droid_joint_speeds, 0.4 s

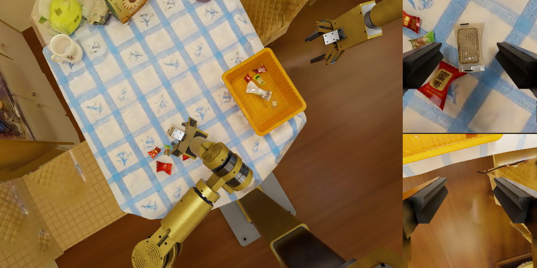R joints -5 48 26 -66 74 100 -42, 560 -361 171, 15 7 -99, 96 -23 13, 59. L joints 14 96 -8 -51 -53 94 -103, 551 160 54, 30 18 -94, 53 -85 1, 68. Camera 475 109 908, 4 -2 -100, -51 -86 0

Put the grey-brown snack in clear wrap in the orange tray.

[0.00, 0.00, 0.00, 0.00, 0.00, 0.00, 0.00, 0.34, 0.07, -0.01, 0.05, 0.08, 0.03, -0.12, 0.04, 0.24]
